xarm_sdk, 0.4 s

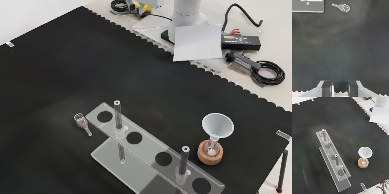R 330 23 325, -2 2 -100, 5 -100 -2, 20. Camera 949 618 813, -51 -46 -72, -67 75 0
arm.set_servo_cartesian([330.4, 23.2, 325.5, -178.9, 1.1, 2.9])
arm.set_gripper_position(221)

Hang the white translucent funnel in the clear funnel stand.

arm.set_servo_cartesian([366.9, 115.1, 293.7, -172.1, 0.9, 11.4])
arm.set_gripper_position(322)
